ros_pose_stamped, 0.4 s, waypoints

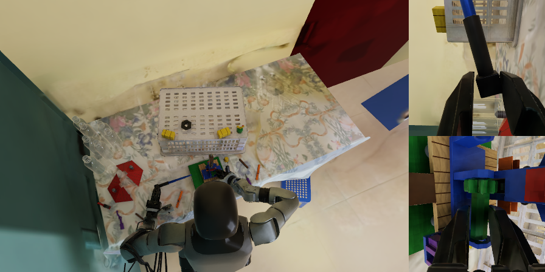R 278 -38 81, 57 50 -65, 69 13 71, 15. L 223 238 82, 98 -20 1, 1 0 -100, 23. Camera -43 47 1163, 43 -3 -90, -6 -100 0
right_pose: {position: {x: 0.2784, y: -0.0384, z: 0.0807}, orientation: {x: 0.518, y: 0.745, z: 0.408, w: 0.101}}
right_gripper: {position: 0.0146}
left_pose: {position: {x: 0.2227, y: 0.2384, z: 0.0824}, orientation: {x: -0.445, y: 0.545, z: -0.549, w: 0.452}}
left_gripper: {position: 0.0232}

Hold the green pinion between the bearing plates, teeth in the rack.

right_pose: {position: {x: 0.2767, y: -0.0358, z: 0.0807}, orientation: {x: 0.518, y: 0.745, z: 0.408, w: 0.101}}
right_gripper: {position: 0.0000}
left_pose: {position: {x: 0.2203, y: 0.2383, z: 0.0807}, orientation: {x: -0.447, y: 0.546, z: -0.547, w: 0.449}}
left_gripper: {position: 0.0000}
